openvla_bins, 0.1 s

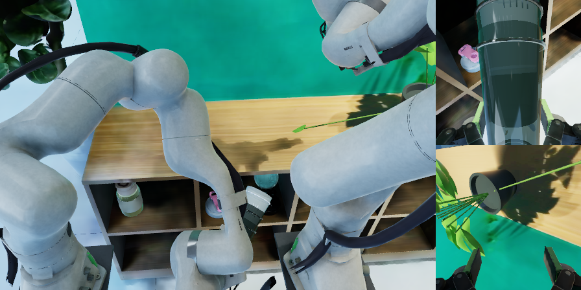R 425 -232 996, 60 34 73, -79 43 44, 87. L 35 312 1074, 28 -8 96, 86 46 -22, 74. Camera 1092, 0 -73 -68

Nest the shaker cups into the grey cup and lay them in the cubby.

128 128 128 128 128 128 254 132 124 138 124 123 121 97
